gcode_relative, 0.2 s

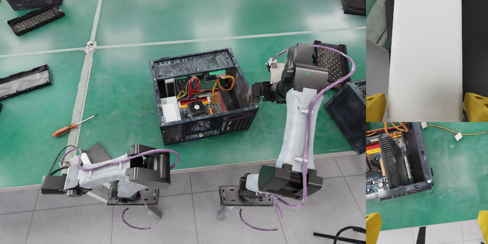R 273 -275 302, 46 1 -89, 1 -100 -1, 93. L 51 412 63, 37 34 -87, 62 -78 -4, 73. Camera -164 1 876, 50 3 -86, 1 -100 -3

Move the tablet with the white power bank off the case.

T2 G91 G1 X-4.9 Y0.6 Z-7.8 A-0.6 B0.2 C3.0 S32.3
